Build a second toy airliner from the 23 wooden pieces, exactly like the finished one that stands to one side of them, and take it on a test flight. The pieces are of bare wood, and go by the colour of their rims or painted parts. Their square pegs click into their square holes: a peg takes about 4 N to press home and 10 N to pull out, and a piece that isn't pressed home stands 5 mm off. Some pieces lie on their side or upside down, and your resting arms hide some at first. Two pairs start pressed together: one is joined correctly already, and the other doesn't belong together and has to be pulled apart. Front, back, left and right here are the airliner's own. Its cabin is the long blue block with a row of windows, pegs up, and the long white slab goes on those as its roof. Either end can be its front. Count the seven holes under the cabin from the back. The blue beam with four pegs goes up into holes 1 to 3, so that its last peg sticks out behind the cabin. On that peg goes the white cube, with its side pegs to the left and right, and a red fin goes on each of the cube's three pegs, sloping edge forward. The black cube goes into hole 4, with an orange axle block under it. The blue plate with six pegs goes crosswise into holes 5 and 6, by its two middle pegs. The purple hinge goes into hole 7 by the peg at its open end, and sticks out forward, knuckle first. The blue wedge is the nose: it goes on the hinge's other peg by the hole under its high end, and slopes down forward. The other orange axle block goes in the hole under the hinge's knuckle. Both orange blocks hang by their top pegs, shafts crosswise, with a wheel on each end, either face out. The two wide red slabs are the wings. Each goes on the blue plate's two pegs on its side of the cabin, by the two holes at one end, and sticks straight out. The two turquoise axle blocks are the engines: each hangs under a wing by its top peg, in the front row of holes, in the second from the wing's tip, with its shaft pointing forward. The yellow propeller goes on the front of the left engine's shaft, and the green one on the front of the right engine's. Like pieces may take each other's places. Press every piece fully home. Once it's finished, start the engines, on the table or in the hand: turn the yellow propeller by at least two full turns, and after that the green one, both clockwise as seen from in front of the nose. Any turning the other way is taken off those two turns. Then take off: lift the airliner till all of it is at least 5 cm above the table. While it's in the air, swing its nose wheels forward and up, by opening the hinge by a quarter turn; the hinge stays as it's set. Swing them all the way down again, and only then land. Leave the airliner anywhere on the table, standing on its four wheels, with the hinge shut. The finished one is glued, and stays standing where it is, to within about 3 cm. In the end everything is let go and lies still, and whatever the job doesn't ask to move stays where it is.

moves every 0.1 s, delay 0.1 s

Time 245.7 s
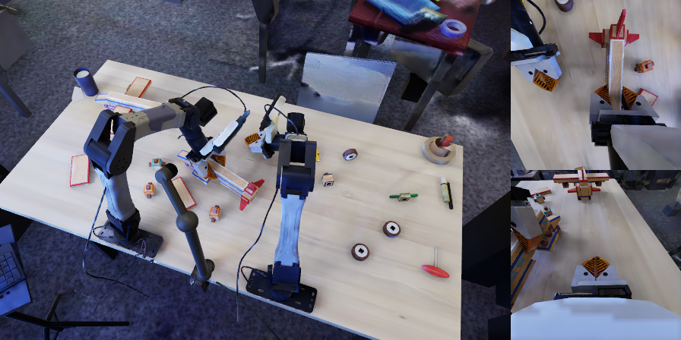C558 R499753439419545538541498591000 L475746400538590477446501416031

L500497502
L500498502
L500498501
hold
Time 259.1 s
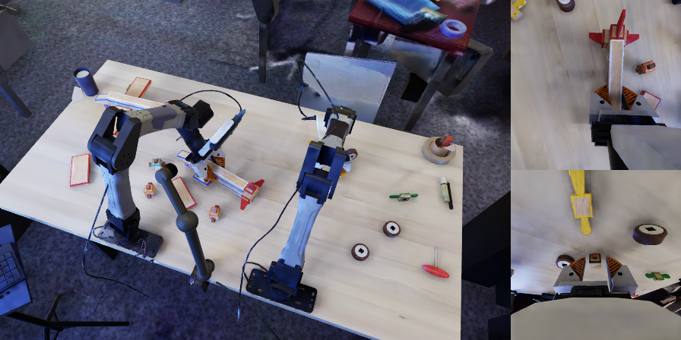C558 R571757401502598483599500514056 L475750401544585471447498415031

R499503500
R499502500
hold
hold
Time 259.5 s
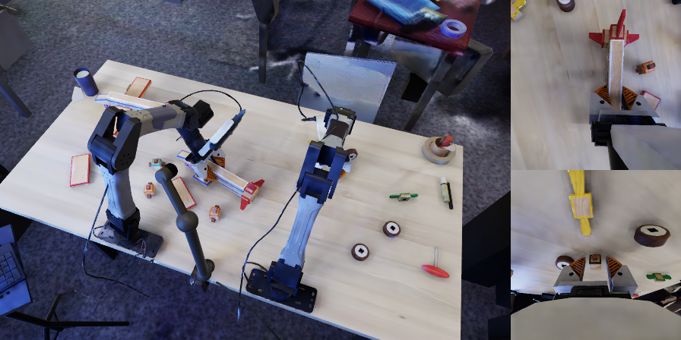C558 R571758401502598482599501514056 L475750401544585471447498415031

hold
R499500500500500500460
R499500500500500500460
R500500500500500500462
R500500500500500500470
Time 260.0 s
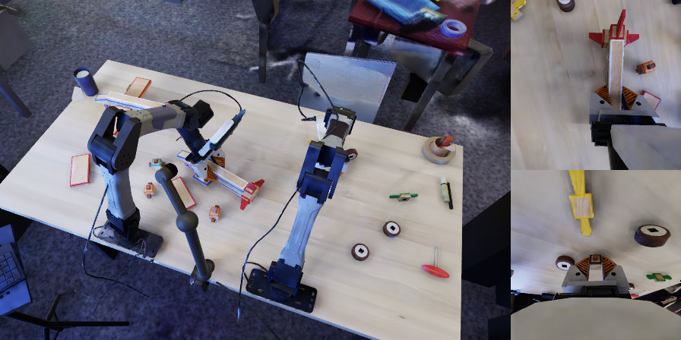C558 R570758401502598482599501514031 L475750401544585471447498415031

R500500500500500500470
R500500500500500500470
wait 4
R499487501501500500490 L504487500500500497490
R499474502503500499490 L508475500500500495490
R493460508510499499490 L507467499500500495490
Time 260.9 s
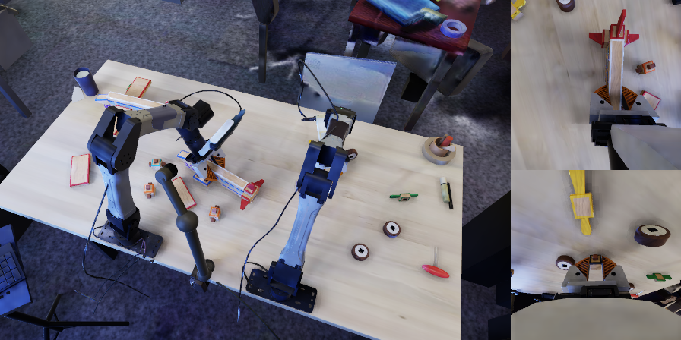C558 R570757401502598482599501514031 L475749400543585471447498415031

R487451512517498500490 L506460500501500495490
R478451517524497502490 L501457500501500495490
R473455522529496504490 L495455498501501495490
R468470528530495506490 L489453495500501494490
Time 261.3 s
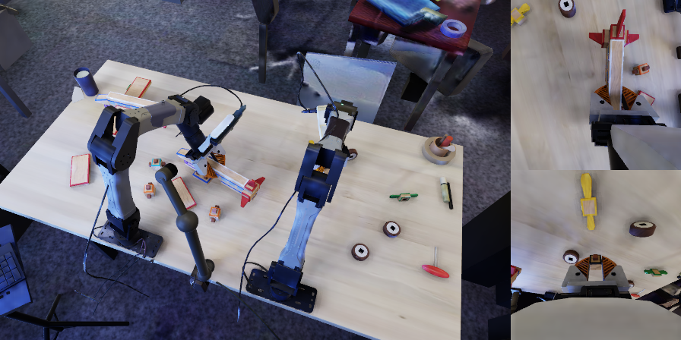C558 R568747402500600494599501514031 L476744400543584468447495415031

R464483533530493508490 L486450495501501493490
R465491534528492508490 L482445492501501493490
R467492534527492508490 L480441489501502493490
R473487534526493506490 L480443487500502493490
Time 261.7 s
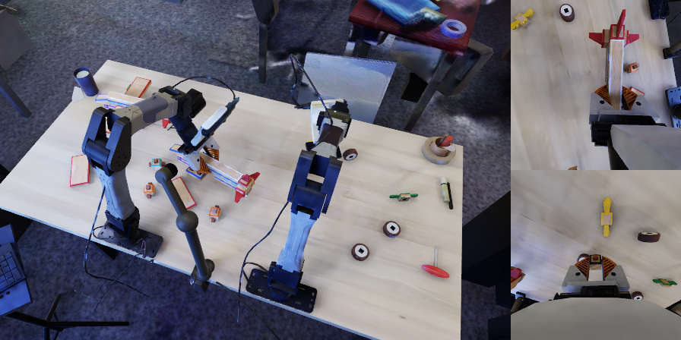C558 R557745406491599514598506518031 L471736400544583466448494415031

R471485535528492507490 L487455488501502493490
R466484535530490508490 L493468489501502494490
R460486533531489509490 L498477490501502495490
R458485534531488510490 L500479494502501495490
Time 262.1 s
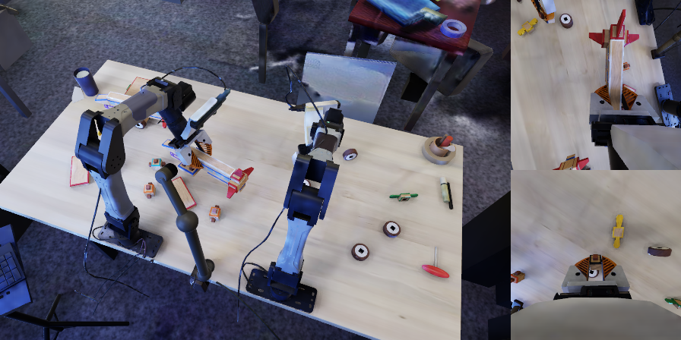C558 R549748410481593530596512525031 L466728398546582465446494416031

R457483533532487510490 L501480496503501495490
R457481533533487511490 L501480497503500495490
R456480528533486511490 L501481498503500496490
R455478526533485511490 L501486499502500497490
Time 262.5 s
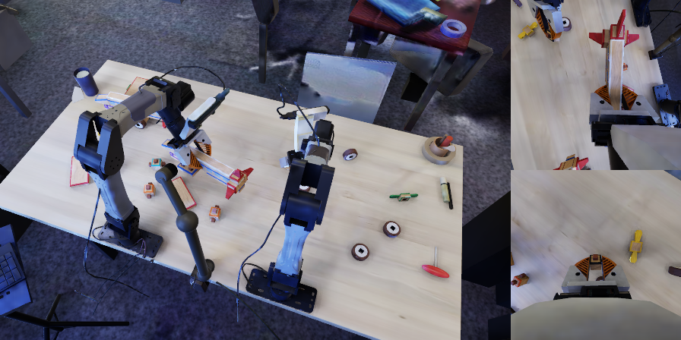C558 R536751413467583544591517537031 L466725397547581465446495416031

R455475523532484511490 L501493499
R454474520532484511490
R454473515532484512490 L500503501
R454473510531483512490 L500503501
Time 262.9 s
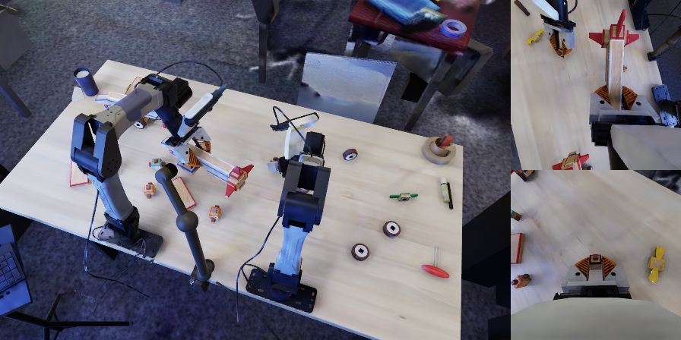C558 R524754415451569554584519551031 L467722396549580466445498416031

R455472505530482512490 L500503501
R456473502530482511490 L500503501
R456477496528481511490 L500503501
R456483491526481511490 L500503501
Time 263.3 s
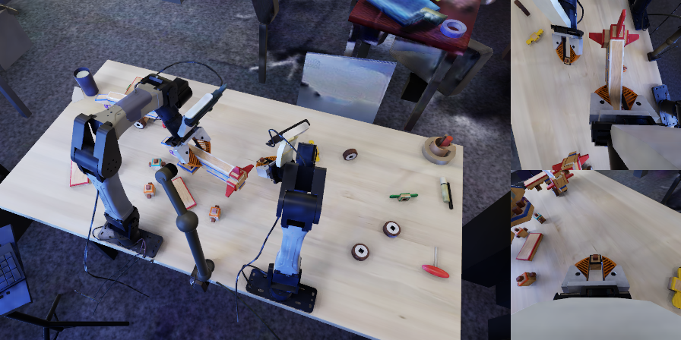C558 R512753414437551558573517566031 L467722396549580466445498416031

R459485486524481511490 L500503501
R461485483524481510490 L500503501
R472481489520485508490 L500502501
R475481489520486506490 L500502501
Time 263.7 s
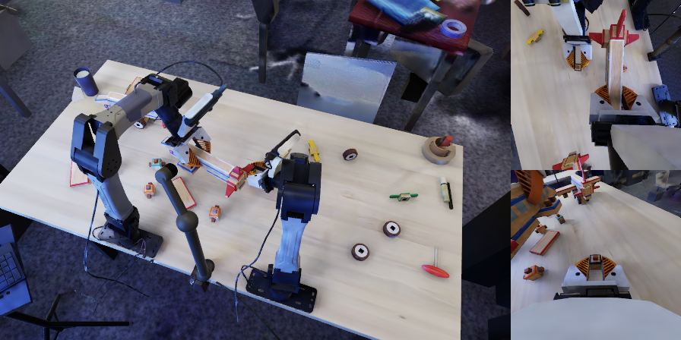C558 R501755409423537553561514578031 L467722397549580466445498416031

R477483488519487506490 L500502501
R477488484516487505490 L500502501
R481491485513489504490 L500502501
R486491490512492503490 L500502500
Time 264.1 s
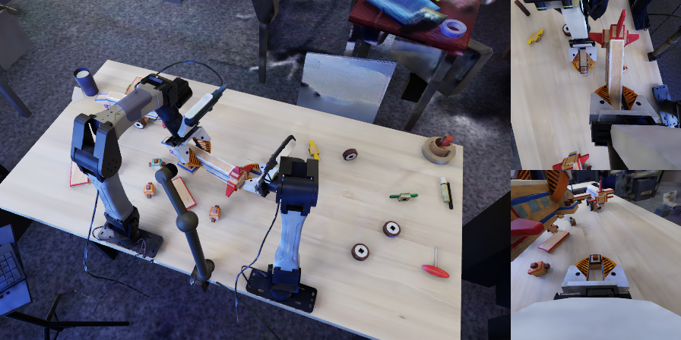C558 R495755405417527548552509585031 L467722397549580466445498416031

R489493493511494503490
R490497493509495502490
R491498492508495502490
R492497493508495501490
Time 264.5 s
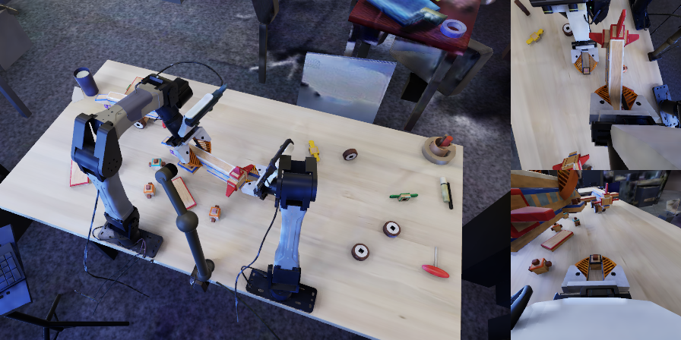C558 R493756404414523546549506587031 L467722397549580466445498416031

R492497493508495501490
R492499493506496501490
R493499493505496501490
R493499493504497501490
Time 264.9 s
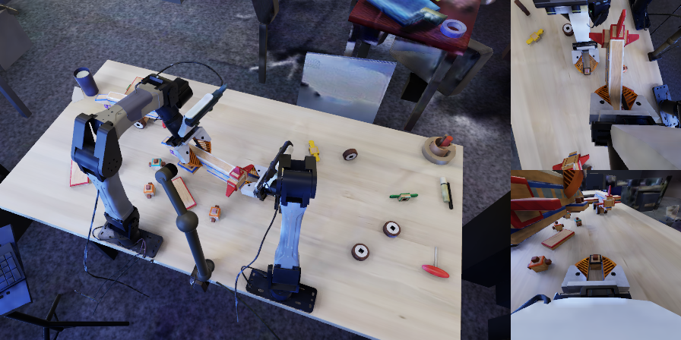C558 R493757404413521545547503588031 L467722397549580466445498416031

R494498493503497501490
R494498493502498501490
R494498493
R494498493
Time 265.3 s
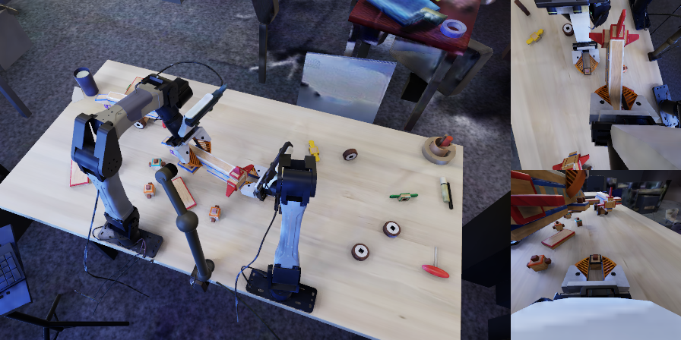C558 R492757404413520545546501589031 L467722397549580466445498416031

R495498495
R497498497
R499498499
hold
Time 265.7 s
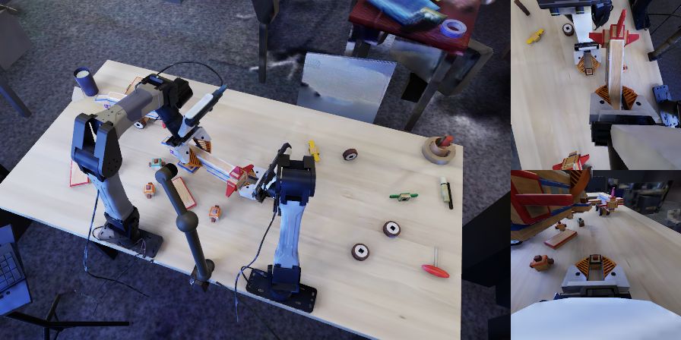C558 R491757402412519544545501589031 L467723397549580466445498416031

hold
hold
hold
hold
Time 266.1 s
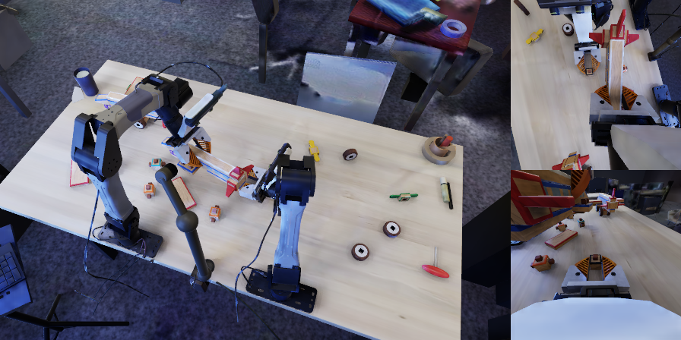C558 R491756402412519543544501590031 L467723397549580466445497416031

hold
R500499500500500499521
R500499501500500499521
R500500500500500500519
hold
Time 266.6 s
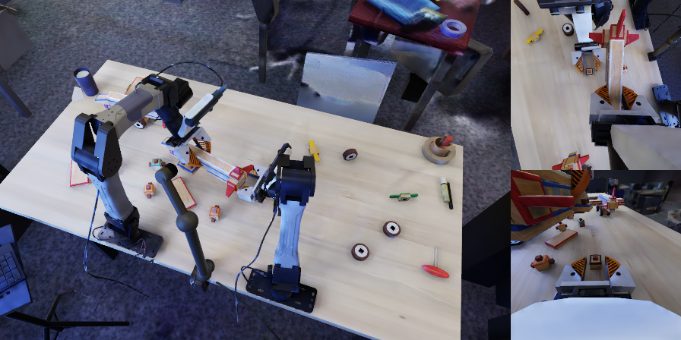C558 R491757402412519543544501590050 L467723397549580466445497416031

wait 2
R506497498
R512496495
R519494492
R524493490
R522492491496502498500
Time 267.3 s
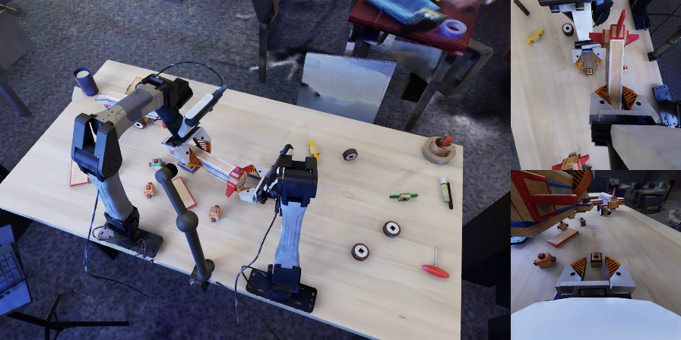C558 R494756401412519543544502590051 L467723397549580466445497416031

R517493491492503497500
R510494488485504496500
R507496486481505496500
R505499482476507494500
